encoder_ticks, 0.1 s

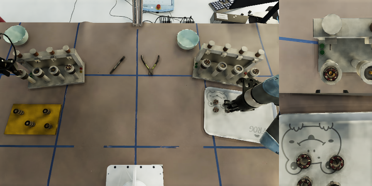R joints 42 -95 106 -65 117 68, 382 -480 50, 0 0 -100, -19 -98 0, 24. L joints -66 -97 -101 -96 -130 -40, 523 567 174, 0 1 -100, 11 -99 -1, 39. Camera 186 -21 802, 35 0 -93, 0 -100 0
2526,966,3255,1310,3384,2825,24,1297,946,897,960,564,1594,39

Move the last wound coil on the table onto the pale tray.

2516,970,3225,1340,3377,2835,4,1297,946,897,960,564,1594,40
